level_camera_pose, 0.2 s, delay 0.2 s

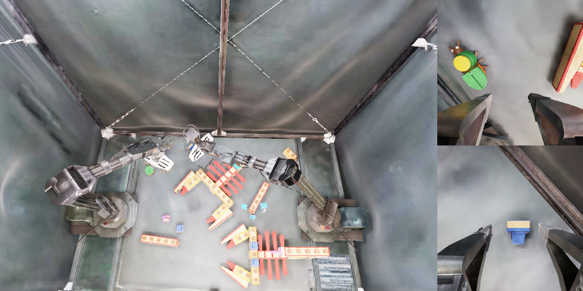R -112 1180 559, -56 72 42, 61 1 80, 54. L -250 1128 415, -2 100 -3, 87 1 -48, 46. Camera 1235, 2 90 43, 100 -2 0
R472795390444572542561501580054 L437782354498600497587501452046

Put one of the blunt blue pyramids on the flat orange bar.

R472796391443571542561501579054 L437782354498600497588501452047
